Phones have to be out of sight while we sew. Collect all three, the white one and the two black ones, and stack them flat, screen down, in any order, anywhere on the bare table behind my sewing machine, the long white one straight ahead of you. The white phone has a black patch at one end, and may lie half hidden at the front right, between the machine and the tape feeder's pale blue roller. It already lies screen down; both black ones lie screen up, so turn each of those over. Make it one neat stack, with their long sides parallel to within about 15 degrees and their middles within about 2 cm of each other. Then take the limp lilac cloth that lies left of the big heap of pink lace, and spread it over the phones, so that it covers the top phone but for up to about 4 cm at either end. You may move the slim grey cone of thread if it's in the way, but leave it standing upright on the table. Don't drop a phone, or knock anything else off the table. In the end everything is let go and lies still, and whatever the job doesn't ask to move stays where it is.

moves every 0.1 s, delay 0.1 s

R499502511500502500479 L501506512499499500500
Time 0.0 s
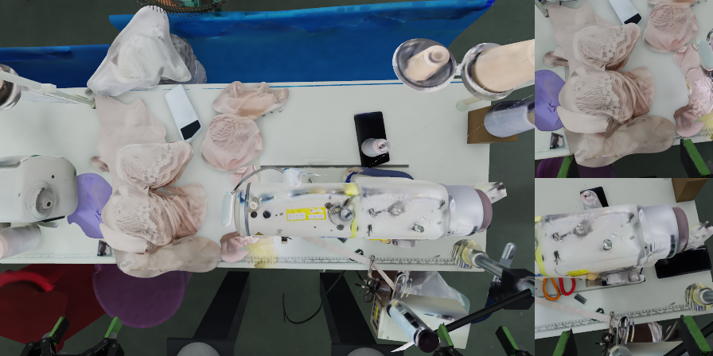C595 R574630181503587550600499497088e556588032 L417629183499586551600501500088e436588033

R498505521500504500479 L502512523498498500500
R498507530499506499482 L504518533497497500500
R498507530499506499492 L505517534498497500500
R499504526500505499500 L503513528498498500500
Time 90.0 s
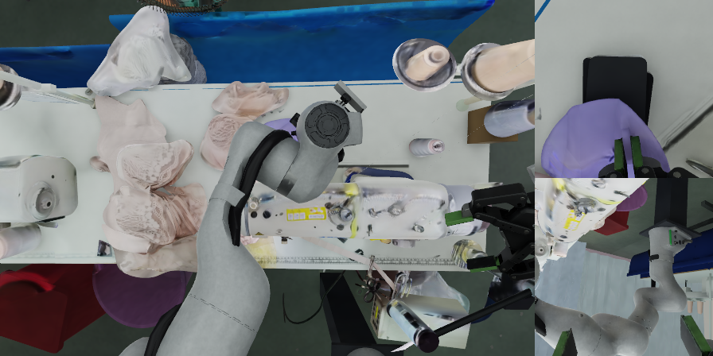C595 R564627214422553466551522417088e570574135 L518711264500600503576502435008e463609161

L517508501
L524515498
L521514499
L508504502
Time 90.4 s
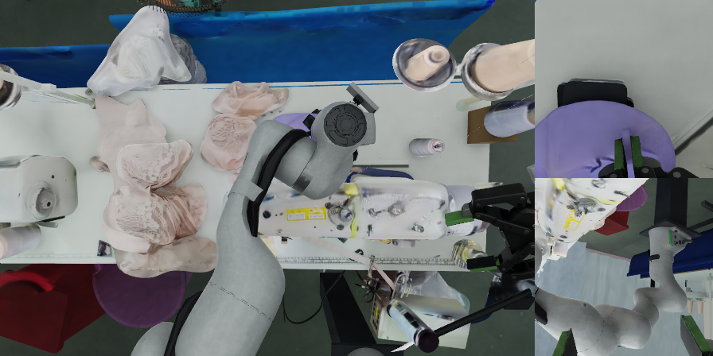C595 R564627214422553466551522417088e570574135 L526716264501600502576501435008e467616163

L506501502
L508504501
L511507500
L508505500
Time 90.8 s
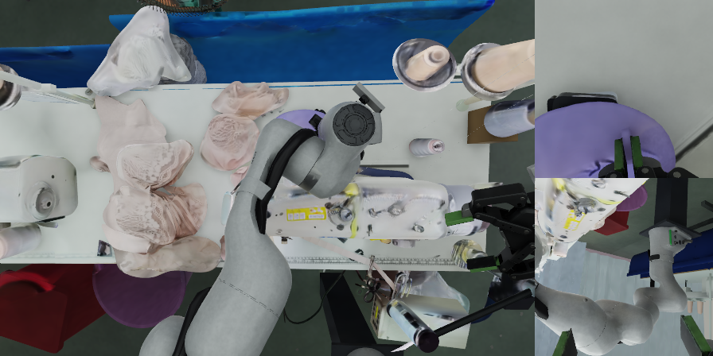C595 R564627214422553466551522417088e570574135 L530718264501600502576501435008e469620163

L505502501
L505502501500500500492
L506504501
L506504500
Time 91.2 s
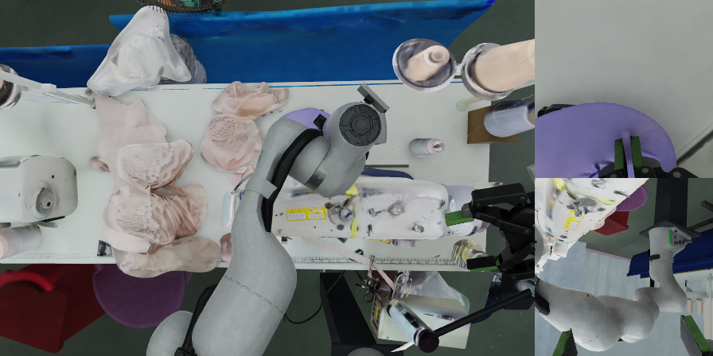C595 R564627214422553466551522417088e570574135 L532719264501600503576501435008e470623163

L504501500
hold
hold
hold
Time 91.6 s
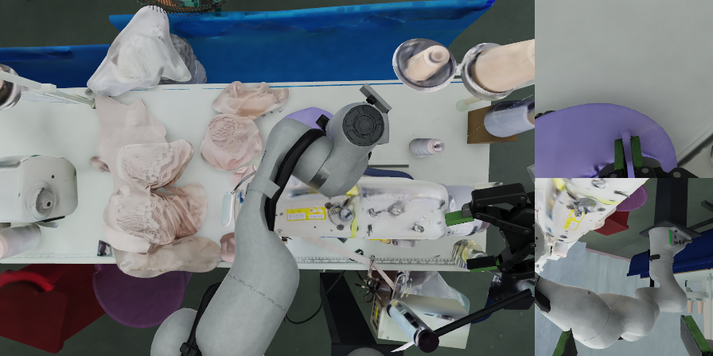C595 R564627214422553466551522417088e570574135 L534720264501600503576501435008e471625163

hold
hold
hold
hold
L500500500500500500540
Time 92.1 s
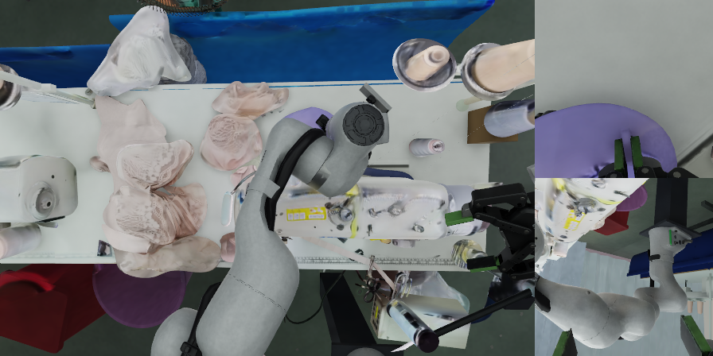C595 R564627214422553466551522417088e570574135 L534720264501600502576501435008e471625163

L500500500500500500540
L500500500500500500540
L500500500500500500540
L500500500500500500540
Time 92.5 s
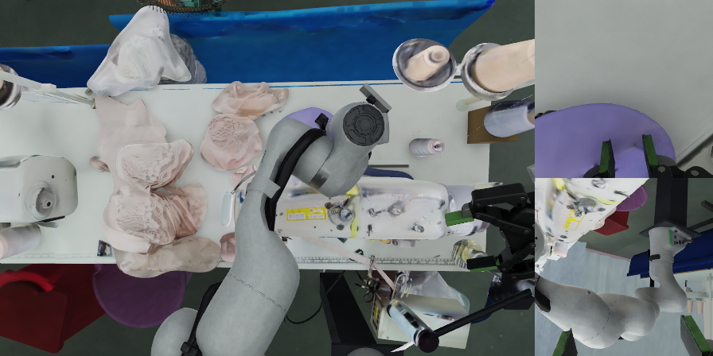C595 R564627214422553466551522417088e570574135 L534720264501600502576501435034e471625163

L500500500500500500540
L500500500500500500540
L500500500500500500530
L500500500500500500521
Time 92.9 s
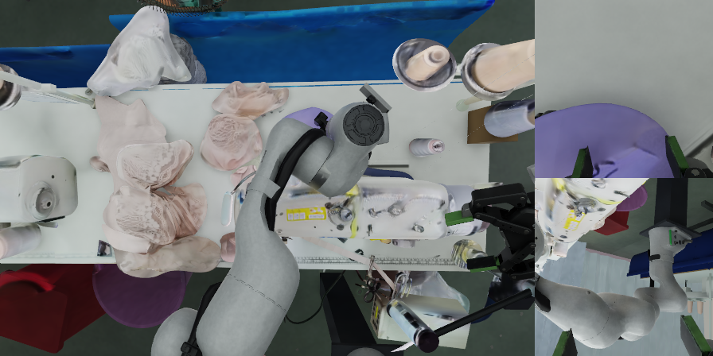C595 R564627214422553466551522417088e570574135 L534720264501600502576501435071e471625163

L500500500500500500512
hold
hold
hold
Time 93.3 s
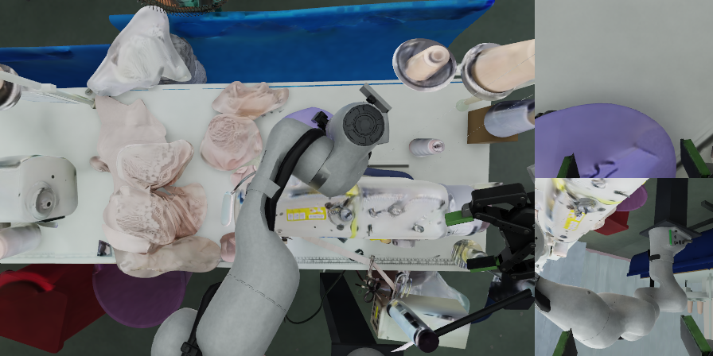C595 R564627214422553466551522417088e570574135 L534720264501600502576501435088e471625163

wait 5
L500487500
L500473500
L487460499499501500500
L475458499499502500500
L464462500498503500500
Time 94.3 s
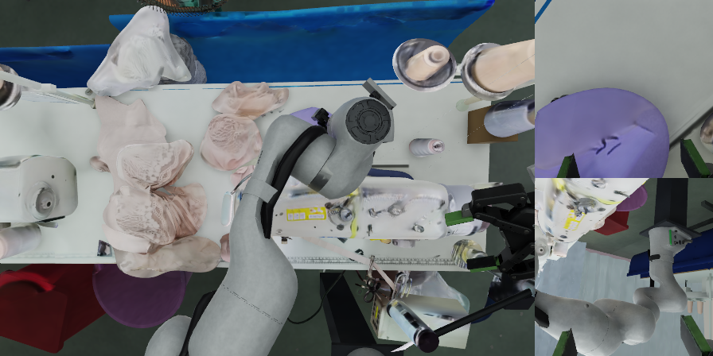C595 R564627214422553466551522417088e570574135 L531708265500600502576501435088e469619162

L463464498498503500500
L464466495499503500500
L464467495499503500500
L469473494
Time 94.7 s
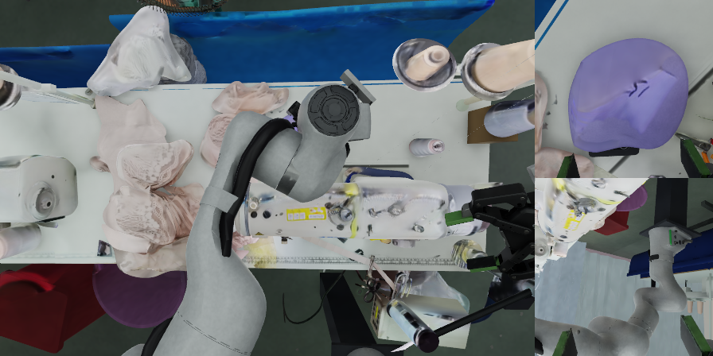C595 R564627214422553466551522417088e570574135 L515692265500600501573500432088e461604159

L475480495499502500500
L489492496
L498498497
L502501498
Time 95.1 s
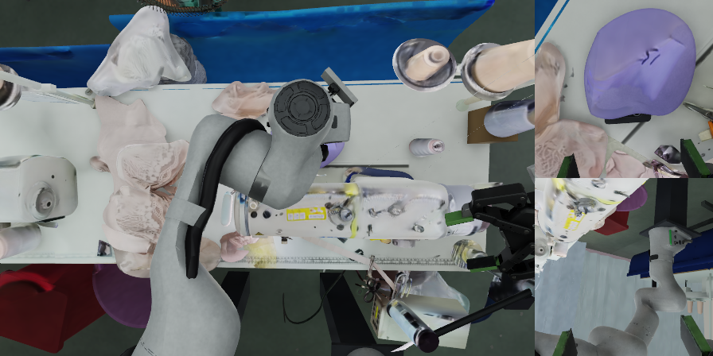C595 R564627214422553466551522417088e570574135 L507685263500600500572500430088e456596156

hold
hold
hold
hold
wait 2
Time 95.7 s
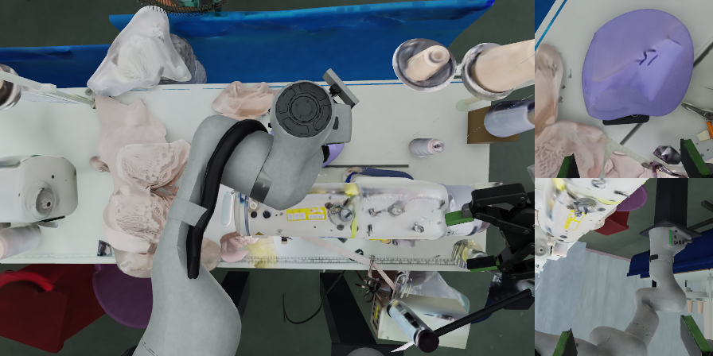C595 R564627214422553466551522417088e570574135 L507685263500600500571500430088e456596156

hold
hold
hold
hold
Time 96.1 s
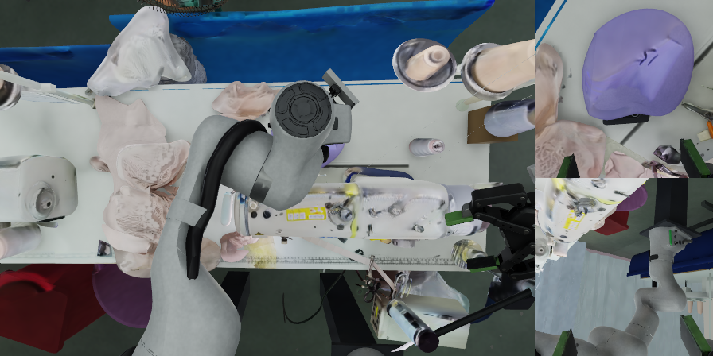C595 R564627214422553466551522417088e570574135 L507685263500600500571500430088e456596156

hold
hold
hold
hold
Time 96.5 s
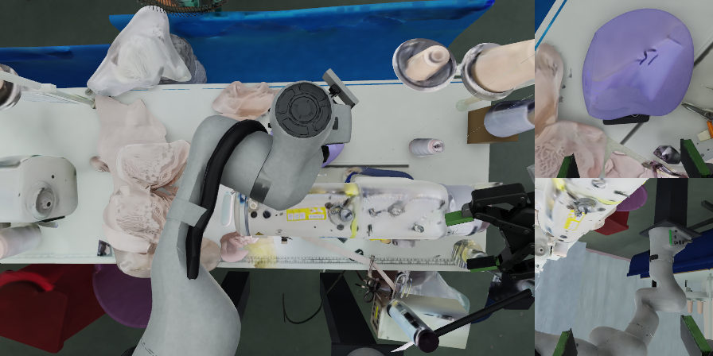C595 R564627214422553466551522417088e570574135 L507685263500600500571500430088e456596156

hold
hold
hold
hold
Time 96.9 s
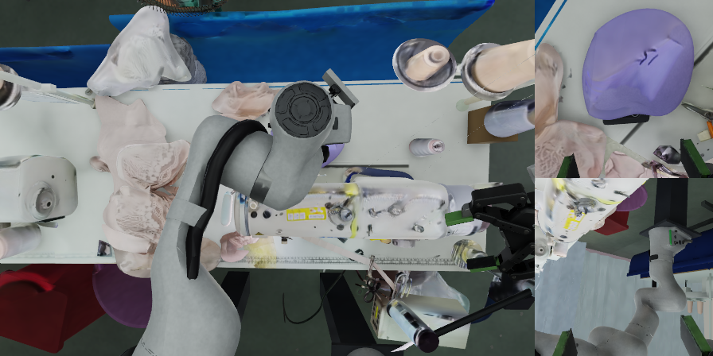C595 R564627214422553466551522417088e570574135 L507685263500600500571500430088e456596156

done
